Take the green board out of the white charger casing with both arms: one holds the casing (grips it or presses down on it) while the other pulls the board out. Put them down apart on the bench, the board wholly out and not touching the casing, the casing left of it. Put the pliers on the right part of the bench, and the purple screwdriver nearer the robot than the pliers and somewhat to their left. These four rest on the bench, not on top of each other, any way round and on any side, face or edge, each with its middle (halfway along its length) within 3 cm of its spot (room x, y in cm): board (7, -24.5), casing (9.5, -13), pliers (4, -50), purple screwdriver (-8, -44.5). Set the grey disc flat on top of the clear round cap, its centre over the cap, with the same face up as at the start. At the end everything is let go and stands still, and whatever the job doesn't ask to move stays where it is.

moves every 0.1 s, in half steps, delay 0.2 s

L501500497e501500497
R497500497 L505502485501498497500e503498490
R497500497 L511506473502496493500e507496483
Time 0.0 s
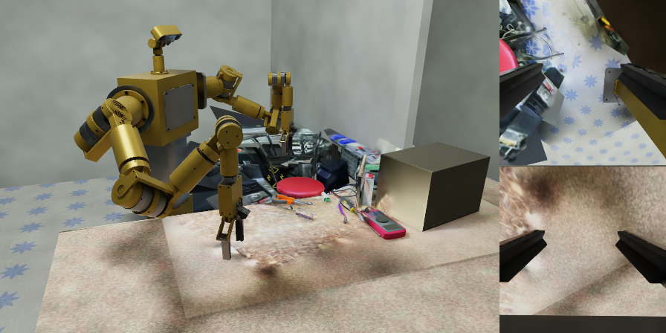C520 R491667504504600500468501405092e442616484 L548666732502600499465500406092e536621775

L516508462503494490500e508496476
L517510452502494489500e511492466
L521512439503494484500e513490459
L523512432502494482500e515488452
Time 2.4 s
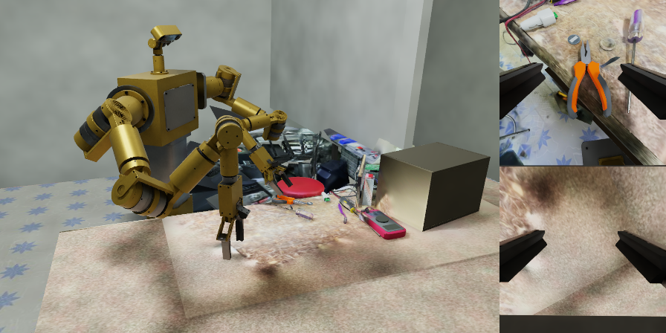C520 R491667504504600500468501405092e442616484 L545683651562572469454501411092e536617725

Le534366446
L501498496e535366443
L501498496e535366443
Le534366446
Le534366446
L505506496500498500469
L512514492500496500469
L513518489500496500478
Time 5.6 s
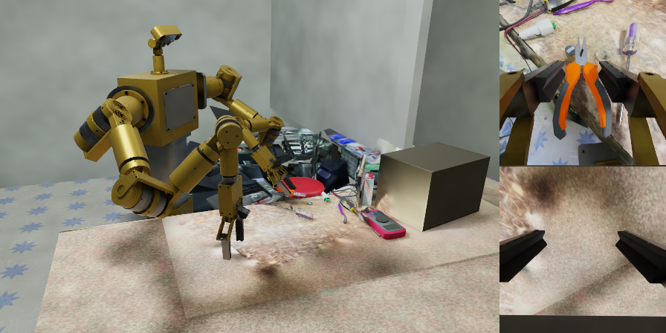C520 R491667504504600500468501405092e442616484 L548680647562572470457500410047e531624725

hold
L497498484502504499490e500494489
L488490443502514499490e504474471
L474478392501528502490e509450452
L467462359500538500490e510430439
L459448343499540498490e505416430
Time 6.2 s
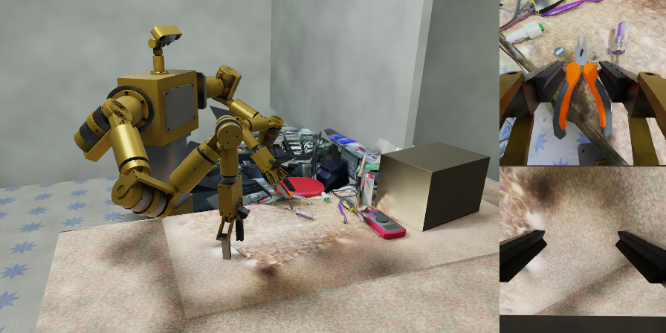C520 R491667504504600500468501405092e442616484 L545680638559573466450500413047e532621721

L456436346499540498490e499408430
L453430362497536497490e496412440
L464436392495526498490e493428456
L478456433495516498490e495454474
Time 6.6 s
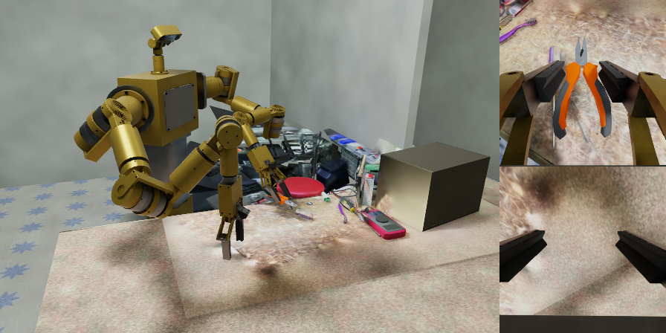C520 R491667504504600500468501405092e442616484 L535670607546574450426500432047e533605709

L493480475497506499490e499480490
L501494497
hold
hold
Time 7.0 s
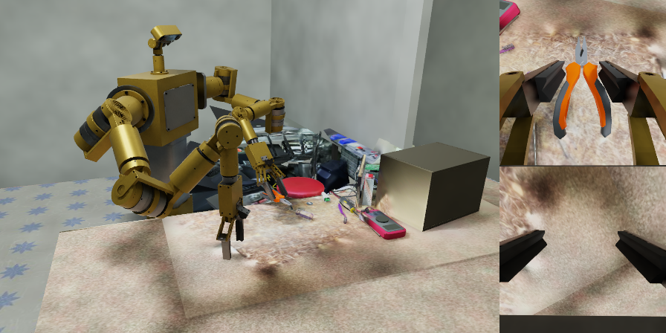C520 R491667504504600500468501405092e442616484 L531663595541572444420499440047e532597703

hold
L498504494e497500497
L491516482504504501490e490506489
L483532466507510502490e483512483
L474544452506514504490e477516476
L470552441508518504490e469520473
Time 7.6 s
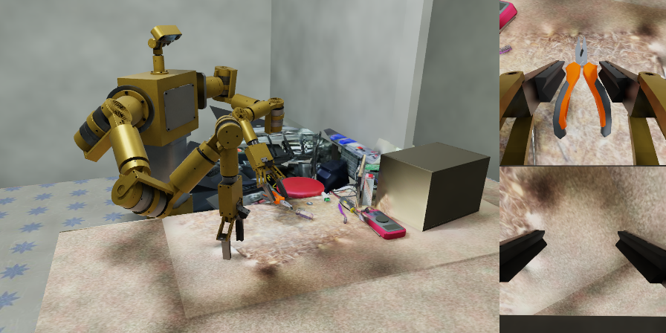C520 R491667504504600500468501405092e442616484 L530665592540573445418501442047e530597701

L469554430506520504490e461524467
L465554425504520505490e456526465
L467550425501520504490e451526464
L470540422497520503490e449524465
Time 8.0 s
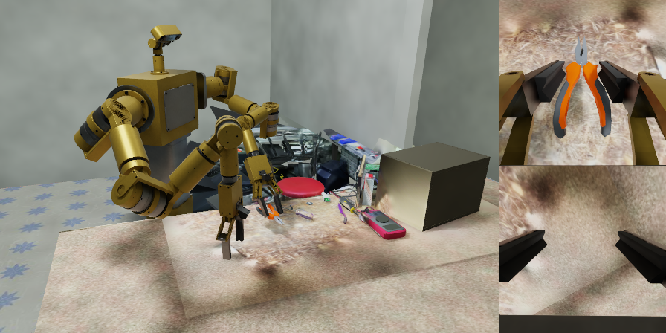C520 R491667504504600500468501405092e442616484 L524676579530576443411501455047e523601695

L474532427496518501490e448522468
L478526433496514499490e449520469
L486518443493512498490e455518476
L490510453493510498490e464514483
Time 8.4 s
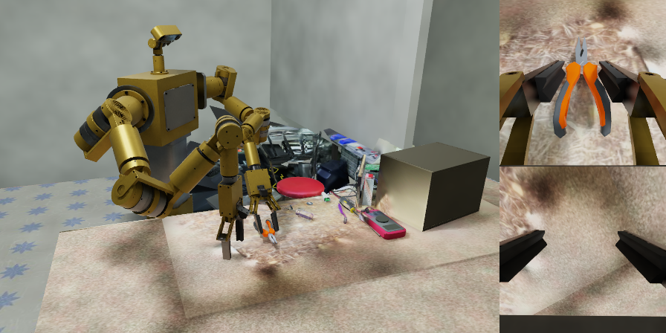C520 R491667504504600500468501405092e442616484 L519684562520576438405500469047e513606689

L493506469495506498490e472510487
L493502481e485506493
L495504493e495504498
hold
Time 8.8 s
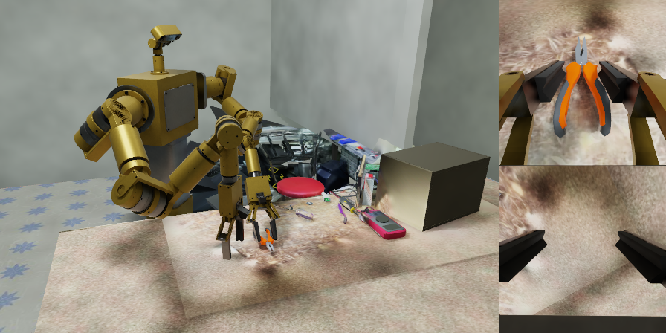C520 R491667504504600500468501405092e442616484 L518685554517573433403500475047e506608685

hold
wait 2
L502510499498502501490
L501520497
L500522500
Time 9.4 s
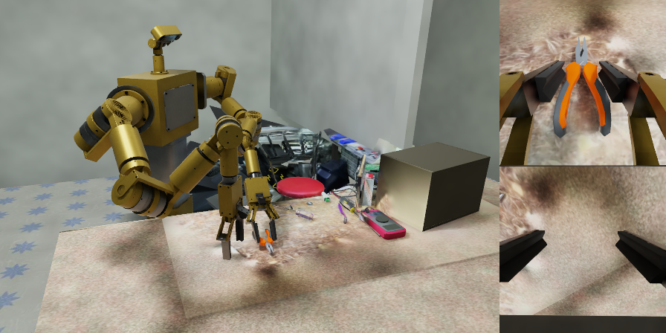C520 R491667504504600500468501405092e442616484 L517686553516572433403500476047e505609684

L501516502
L500508500500502500516
L500504500500502500516
L501502502500500500514
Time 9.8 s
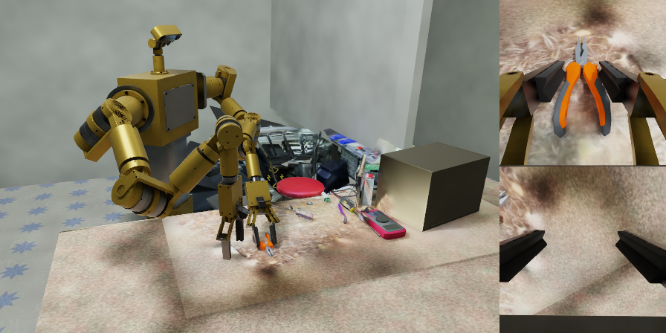C520 R491667504504600500468501405092e442616484 L517689553516572432403500477047e504610684

hold
hold
hold
hold
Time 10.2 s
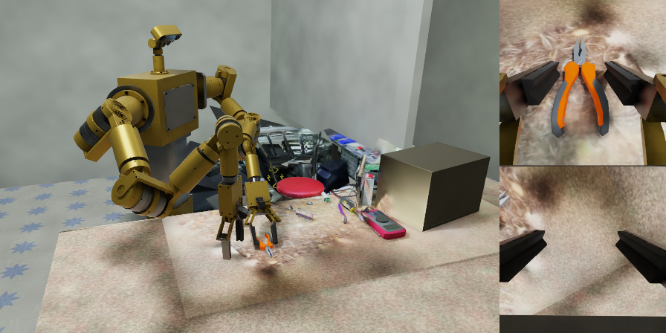C520 R491667504504600500468501405092e442616484 L517689552515572432403499478061e504610684

L500490500
L500480500
L502474499e521472499
L502474499e521470499
L508470499
L504472499
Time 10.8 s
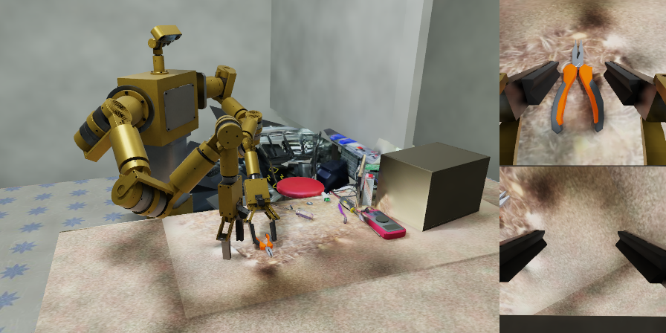C520 R491667504504600500468501405092e442616484 L516686553515572432403499477061e506608684

L502474499
L502474499
L502474499
L500472500
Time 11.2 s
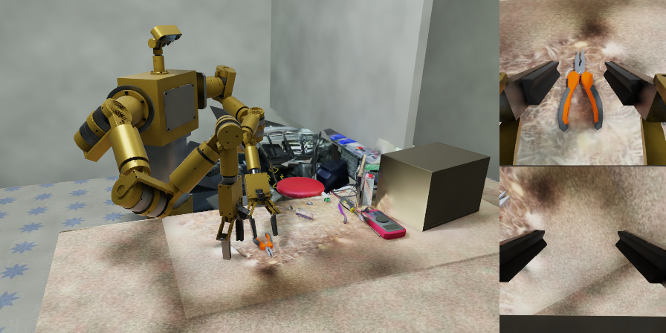C520 R491667504504600500468501405092e442616484 L516681553515572432402500478061e508604684

L500474500e513472500
L502474499e513470500
L506482500
L504494499
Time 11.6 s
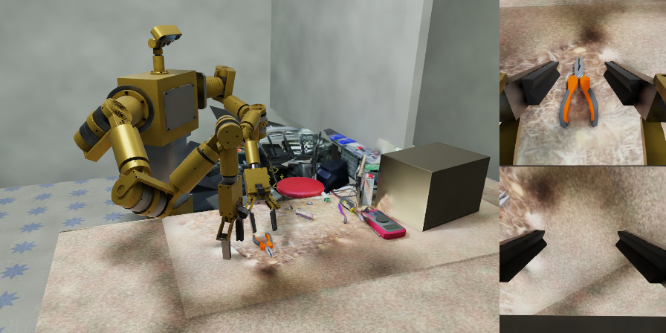C520 R491667504504600500468501405092e442616484 L516676553515572432403499478061e510600684

hold
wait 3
L503498503e505498502
L514496510501498496500e513492508
L531494521502496493500e526484512
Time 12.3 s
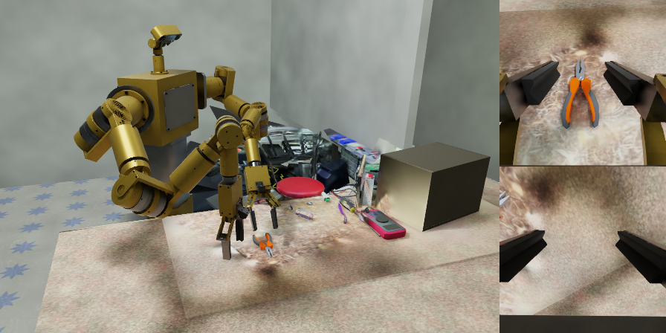C520 R491667504504600500468501405092e442616484 L516674553515572432403499478061e512598685

L546494534502498493500e537474521
L562496550503496490500e549464529
L581498567507492489500e553456534
L590502585509490488500e555448542
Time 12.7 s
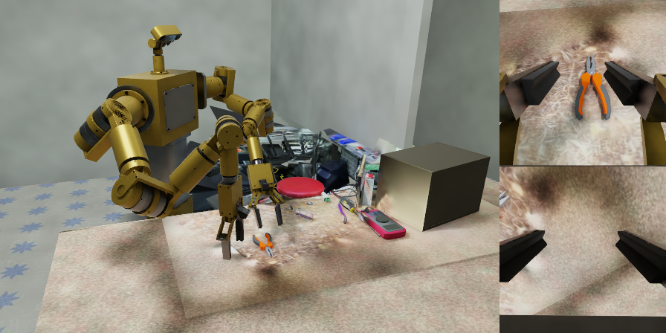C520 R491667504504600500468501405092e442616484 L523674559519572433403503475061e517594688

L596506604509488490500e559442553
L602510625512486492500e560436561
L602512644513482495500e556434569
L598514661512478498500e553432577
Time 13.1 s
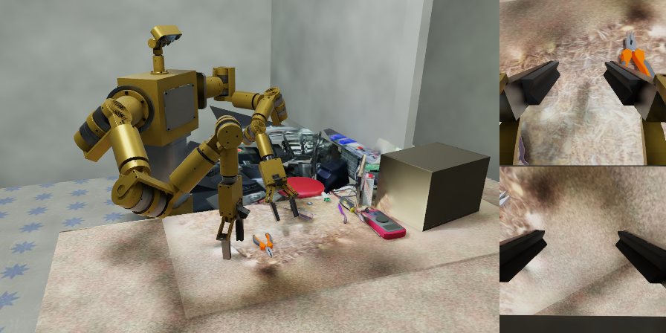C520 R491667504504600500468501405092e442616484 L540676578529575440406512469061e529583697

L588514670511474502500e546432581
L571514683513474506500e541434585
L554510680510470509500e533438588
L532508673507470513500e527446588
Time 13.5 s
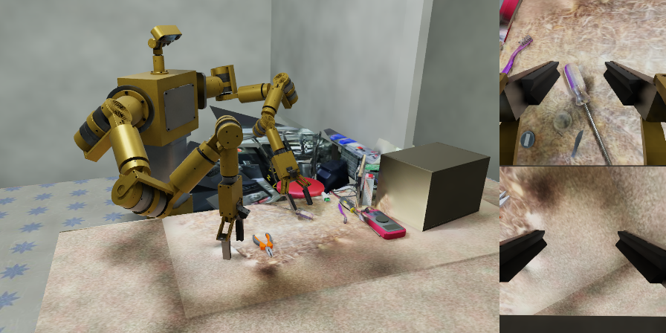C520 R491667504504600500468501405092e442616484 L557681613537580453412514455061e539570713

L511506662505472515500e520452586
L493502647503472516500e514460580
L479500626502474516500e509468573
L463508605499474520500e491434539
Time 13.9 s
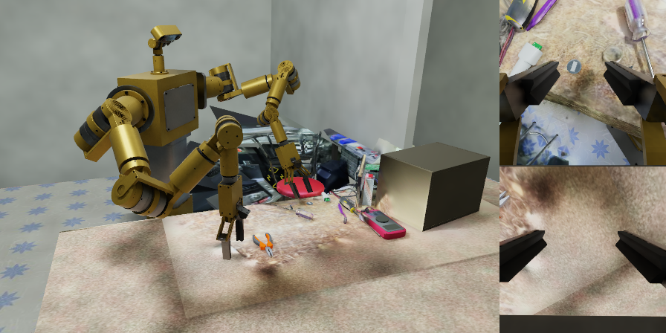C520 R491667504504600500468501405092e442616484 L562682648538586466422510438061e545564732

L453520602500474523500e471350491
L456522584499478522500e469250449
L463524545498488513500e482154409
L477514512500496506500e501090385
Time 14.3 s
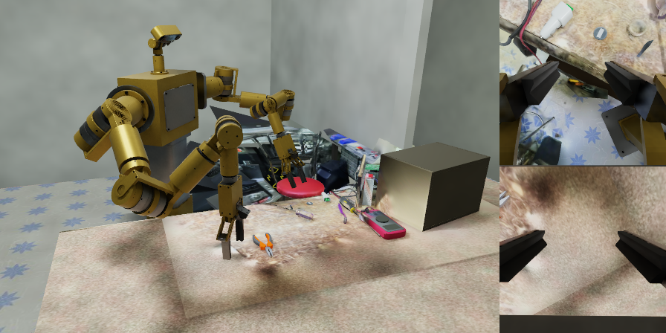C520 R491667504504600500468501405092e442616484 L557681668535589472432503427061e547598756

L485510501e516048379
Le519042381
Le517046381
Le518046383
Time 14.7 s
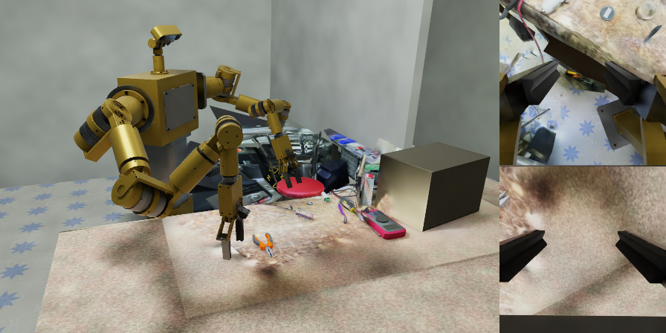C520 R491667504504600500468501405092e442616484 L553683672532591473435501424061e544610760

L502500499500502500500e499504504
L507502495500506500500e499502504
L511506494504510499500e501498502
L516508492506516498500e501496497
L522506486506520498500e502494499
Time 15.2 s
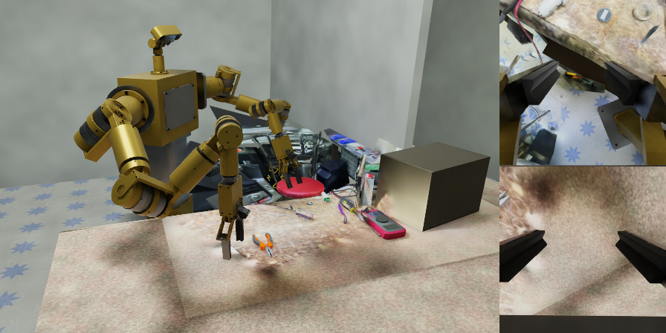C520 R491667504504600500468501405092e442616484 L554683670531591472432501426061e544610760

L530506483506522498500e504490499
L533506480506524498500e503490497
L539504480505524496500e503490497
L543502478505526496500e504488499
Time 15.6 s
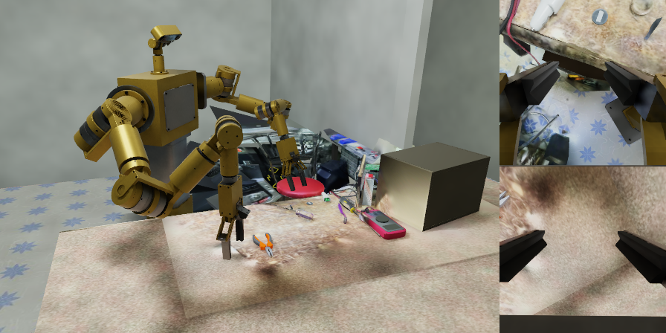C520 R491667504504600500468501405092e442616484 L559685667528592472421505439061e544609759

L546500479502528495500e504488499
L549496476500528494500e504490501
L550494478500526494500e503488497
L552490479500524494500e505488496
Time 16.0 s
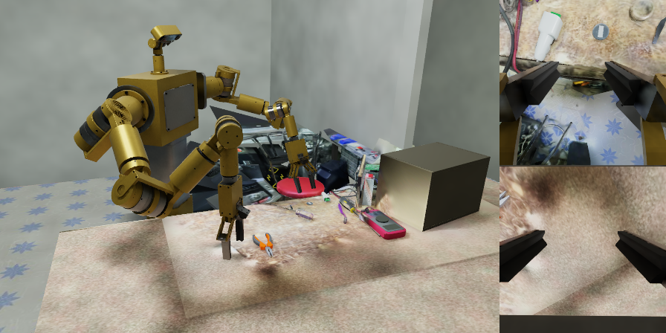C520 R491667504504600500468501405092e442616484 L567686662525592468410510458061e545606759

L551488482499522492500e504490494
L549488483499518492500e503492497
L541490485497516492500e503492497
L534488488497514492500e502494499
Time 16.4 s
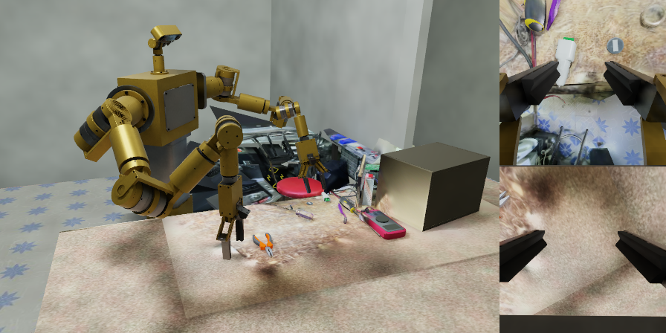C520 R491667504504600500468501405092e442616484 L578684658523591464404515475061e546604759

L527490492499510496500e501496497
L517494494e501496497
L508498497e499498498
hold
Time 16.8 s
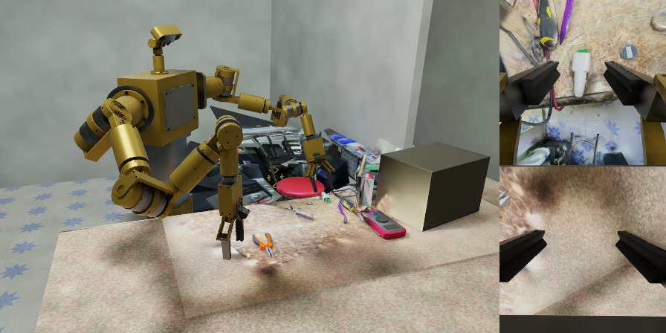C520 R491667504504600500468501405092e442616484 L584683656523589461403518483061e546603758

hold
hold
hold
R509502507502502499500e504502505
R531510527506506498500e516508520
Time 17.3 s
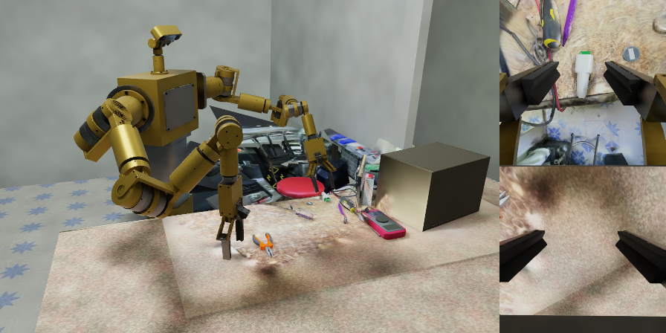C520 R491667504504600500468501405092e442617485 L585682656523589461403518483061e546603758

R558522556509512495500e531514538
R584532587513518493500e542520559
R602538612513520493500e553520579
R610542635513522493500e560518597
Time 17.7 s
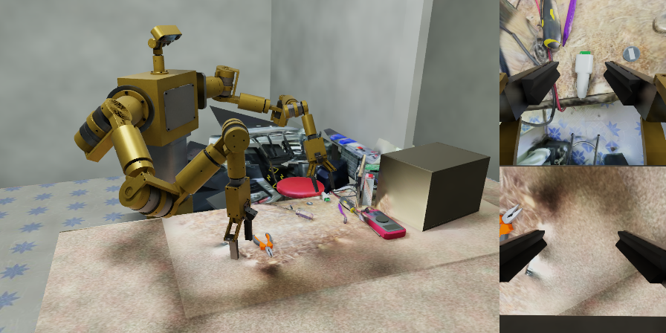C520 R500671511506600503461506408092e446618490 L585682656523589461403518483061e546603758

R615542655513522493500e562514614
R612542672508520493500e561506629
R603536682503516490500e556494639
R592526688499512490500e547484645
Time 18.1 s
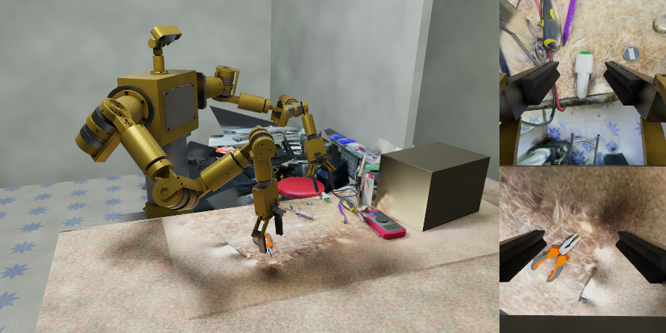C520 R524681538513599509444515418092e457621510 L585682656523589461403518483061e546603758

R580516690495508487500e537474646
R568502686493504481500e524468640
R557490673493500479500e513466631
R544480659490496478500e502462620
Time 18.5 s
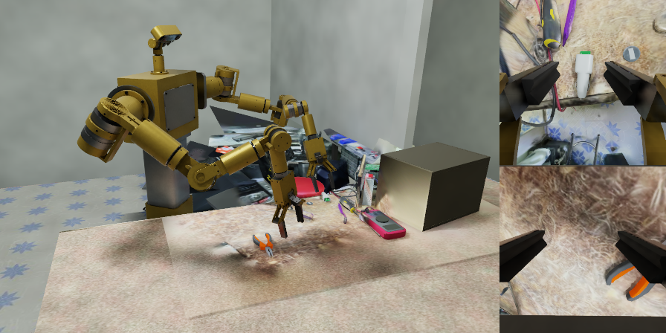C520 R544686574524597504437518425092e466618539 L585682656523589461403518483061e546603758

R534472643492494477500e496462603
R525470617493494481500e492468584
R514474586495496485500e491476563
R505484556499496490500e493486534
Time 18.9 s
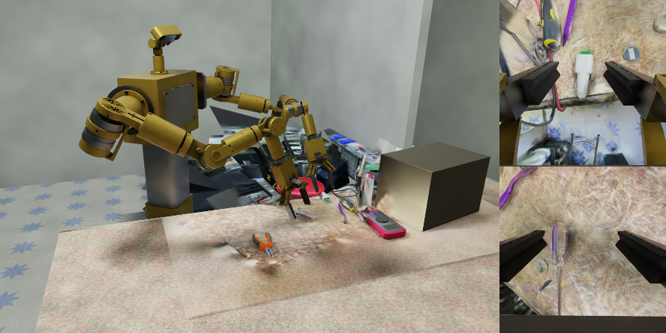C520 R554683603539592497440523423092e467611561 L585682656523589461403518483061e546603758

R500494523e498496511
hold
hold
hold
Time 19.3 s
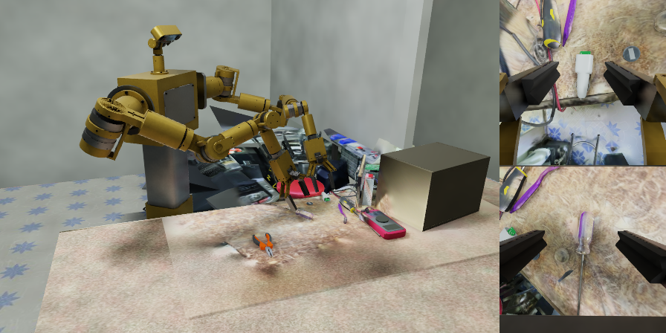C520 R555680614545589497444526421092e466608569 L585682656523589461403518483061e546603758

hold
R509504495498500501460 L501506497499500498483
R516508492497500499460 L501514496499500498483
R511514494499500498461 L499520496502498499488
R506520498500500500481 L500520494
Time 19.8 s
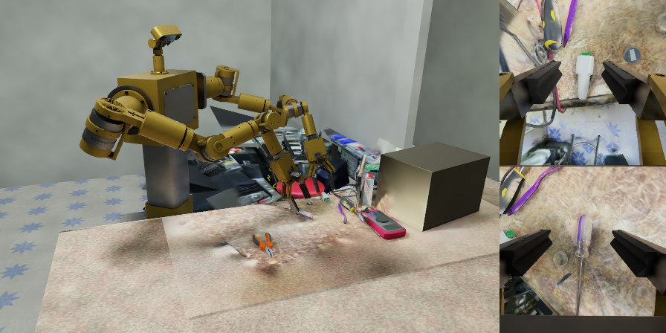C520 R557681612545589496443525422071e466608569 L585683655524589460403518483050e546603758

R501524497 L499518492
R498522501 L498516494500498500500
R499514503 L499512496
R499514503 L497510499
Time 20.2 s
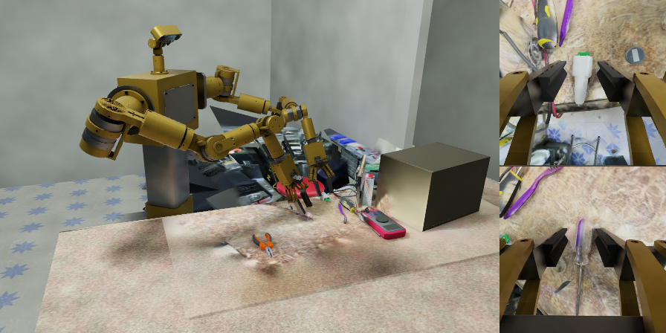C520 R559684611546589496443525422040e466608569 L585686654525589461403519482043e546605756

R500516500e504496492 L500510500
R498512501e506494492 L500506500
R501508496 L500506500
R501510497 L500508500
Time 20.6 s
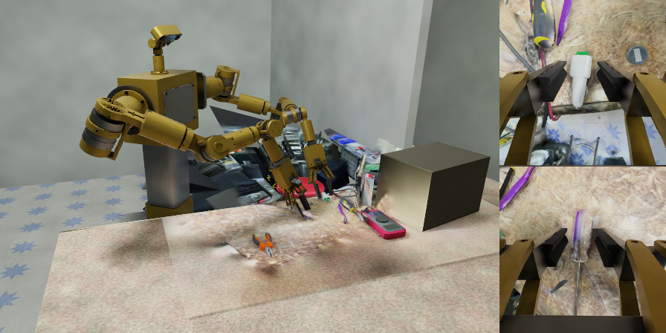C520 R558688613545589496444525421040e466608569 L585688653525589461403519482043e545606756

R500508500500500500460 L498506501500500500460
R500502500500500500460 L498502501500500500460
R500500500500500500473 L500500500500500500469
R498500501500500500475 L501502502500500500470
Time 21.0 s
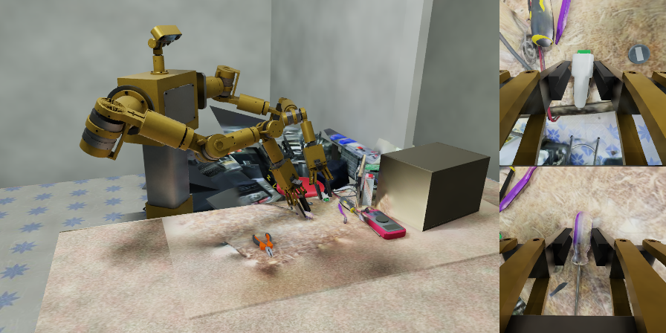C520 R559688612546589496444526421026e466608569 L585689653525589461404519482031e545606756

R498500501500500500476 L501500502500500500470
R500502500500500500476
R500492500 L500492500
R500482500 L502484499
R502478499 L502480499
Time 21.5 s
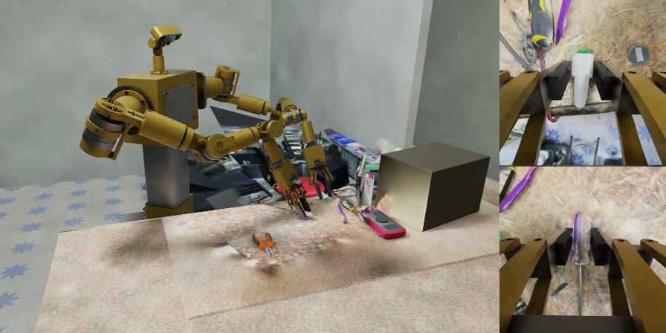C520 R558688612546589496444526421025e466608569 L585689653525589461404519482031e545606756

R502476499 L502478499
R500478500 L502478499
R502478499 L504478499
R502486499 L504486499
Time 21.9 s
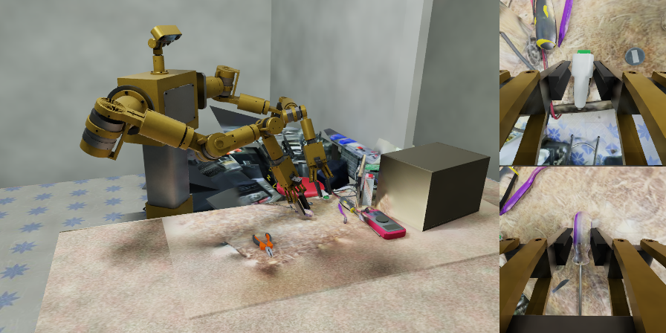C520 R558685612545589496444525421025e466607569 L585686653525589461403519482031e546605756

R503494501 L502494499
hold
hold
hold
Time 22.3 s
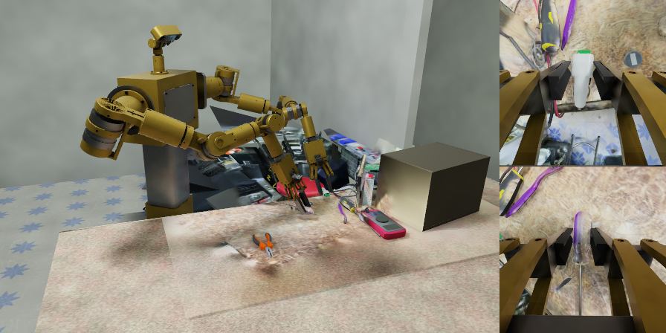C520 R558683612546589496443525422025e467606568 L585684653525589461403519482031e546603756

hold
R500500500500498500490e501500497
R500500500499494503490e502500493
R499500498499488503490e504498488
R496500501497482503490e506500476
R498500494494476502490e509498471
